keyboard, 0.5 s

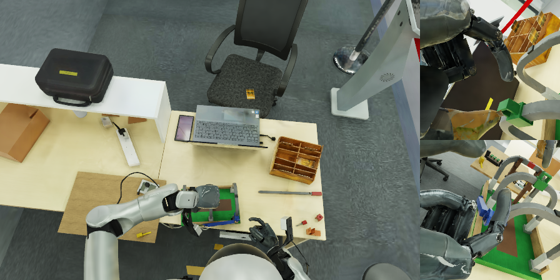R 176 1136 210, -87 -36 34, 9 55 83, 36, tips 26 106 127, 18 149 136, 2 107 74, -19 110 78, -39 109 74. L 8 1127 304, -1 89 46, -100 3 -8, 35, tips 55 -109 117, 59 -151 129, 28 -105 68, 7 -114 72, -12 -119 68. Camera 1320, 1 89 46, 100 -1 0

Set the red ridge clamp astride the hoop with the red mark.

R> d9 r23 w35 i9 q9 l16 x2 L> a49 r23 s27 k11 q12 l11 z5
